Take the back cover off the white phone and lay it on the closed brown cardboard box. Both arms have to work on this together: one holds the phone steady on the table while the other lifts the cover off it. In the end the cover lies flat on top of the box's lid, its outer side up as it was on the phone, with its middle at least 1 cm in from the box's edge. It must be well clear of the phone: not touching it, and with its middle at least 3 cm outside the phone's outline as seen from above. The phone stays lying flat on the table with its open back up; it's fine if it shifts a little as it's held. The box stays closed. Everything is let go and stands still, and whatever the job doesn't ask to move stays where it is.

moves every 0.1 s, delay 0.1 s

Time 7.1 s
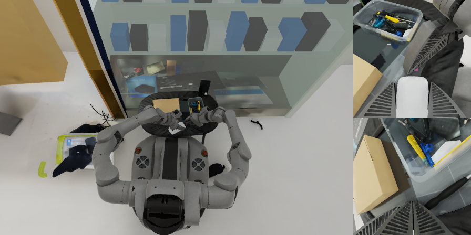C558 R522830447442576528569565467000e580754347 L517829439546584529554500416065e416729367

R501502499 L501500500500500500484
R501502500 L501500500500500500484
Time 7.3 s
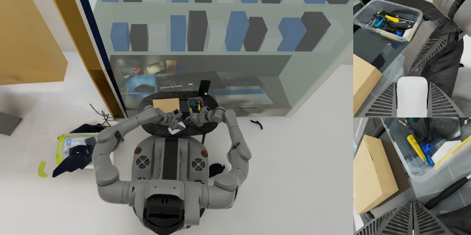C558 R522830447442576528569564467000e580754347 L517830439546584529554500416063e416729367

R501502500 L500500500500500500492
R501501499 L499500500500500500492
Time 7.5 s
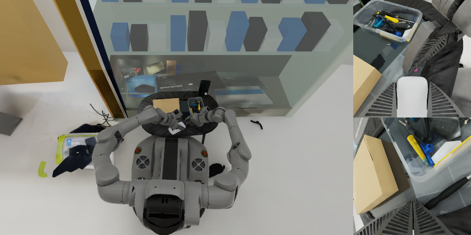C558 R522830447442576528569564467000e580754347 L517830439546584529554500416063e416729367

L499500500500500500492
hold
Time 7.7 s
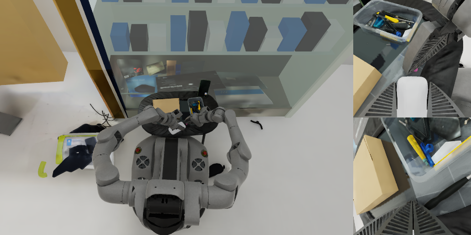C558 R522830447442577528569564467000e580754347 L517830439546584529554500416063e416729366

hold
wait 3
R498501501500499500500 L500498500502500498490
